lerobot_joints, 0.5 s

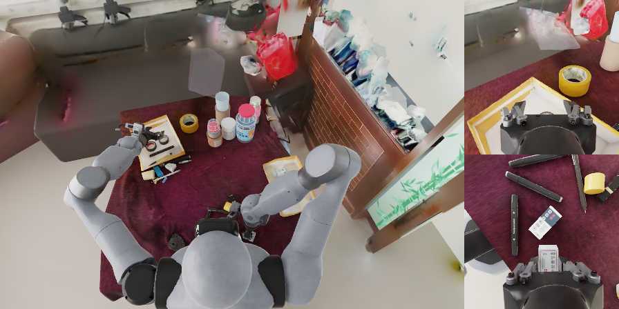R joints 69 71 -119 134 127 -31 14, 244 -116 86, 0 0 -100, 90 -43 0, 34. L joints 142 49 -71 -59 -111 4 5, 800 338 141, 78 -20 -59, -31 -95 -8, 72. Camera -128 -25 1313, 54 -2 -84, -3 -100 0
{"right_j1.pos": 69.5, "right_j2.pos": 71.3, "right_j3.pos": -119.2, "right_j4.pos": 133.9, "right_j5.pos": 126.9, "right_j6.pos": -30.8, "right_j7.pos": 13.7, "right_grip.pos": 37, "left_j1.pos": 141.9, "left_j2.pos": 49.3, "left_j3.pos": -71.0, "left_j4.pos": -59.0, "left_j5.pos": -111.3, "left_j6.pos": 3.8, "left_j7.pos": 5.2, "left_grip.pos": 80}

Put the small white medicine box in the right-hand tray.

{"right_j1.pos": 76.7, "right_j2.pos": 63.4, "right_j3.pos": -136.6, "right_j4.pos": 120.0, "right_j5.pos": 109.4, "right_j6.pos": -32.4, "right_j7.pos": -9.3, "right_grip.pos": 24, "left_j1.pos": 141.9, "left_j2.pos": 49.3, "left_j3.pos": -71.0, "left_j4.pos": -59.0, "left_j5.pos": -111.3, "left_j6.pos": 3.8, "left_j7.pos": 5.2, "left_grip.pos": 80}
